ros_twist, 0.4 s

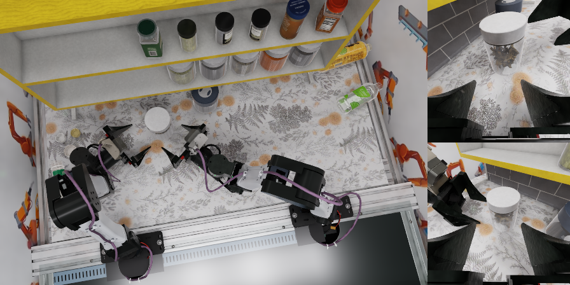R 301 114 102, 75 66 1, 66 -75 -6, 92. L 341 235 41, 52 -85 -9, -85 -51 -11, 94. Camera 36 42 1130, 22 -4 -98, -18 -98 0

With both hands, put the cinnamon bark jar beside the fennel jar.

right_twist: {linear: {x: 0.004, y: 0.006, z: -0.025}, angular: {x: -0.01, y: 0.03, z: 0.00}}
right_gripper: {position: 0.091}
left_twist: {linear: {x: 0.007, y: -0.009, z: -0.019}, angular: {x: 0.01, y: 0.02, z: -0.06}}
left_gripper: {position: 0.093}
